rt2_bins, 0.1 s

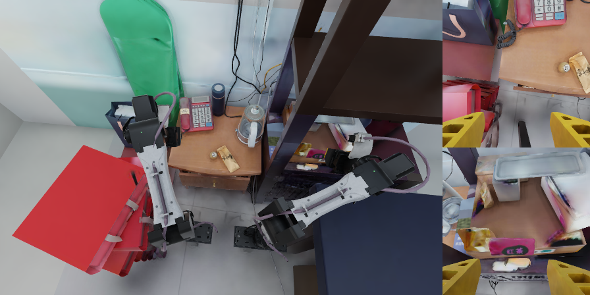R 253 -356 325, 80 4 -59, -1 -100 -9, 51. L 251 228 325, 49 5 -87, 14 -99 2, 52. Camera -124 17 986, 47 3 -88, 10 -99 2

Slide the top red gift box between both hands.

0 125 139 128 131 130 128 152 124 132 128 126 128 134 152
